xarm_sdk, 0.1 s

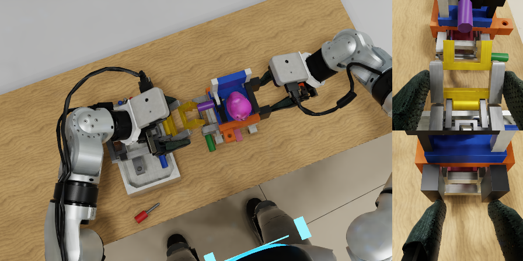R 309 -159 100, 5 72 -69, 100 -8 -1, 43. L 318 19 125, -6 -79 -60, -100 8 0, 68. Camera 85 78 951, 24 -10 -97, -38 -92 0
right.set_servo_cartesian([308.9, -158.8, 99.7, -179.1, -46.2, 84.6])
right.set_gripper_position(498)
left.set_servo_cartesian([317.7, 19.4, 125.3, 179.7, -52.8, -94.1])
left.set_gripper_position(779)

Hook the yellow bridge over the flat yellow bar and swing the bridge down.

right.set_servo_cartesian([310.0, -151.4, 100.8, -179.5, -46.9, 85.6])
left.set_gripper_position(311)
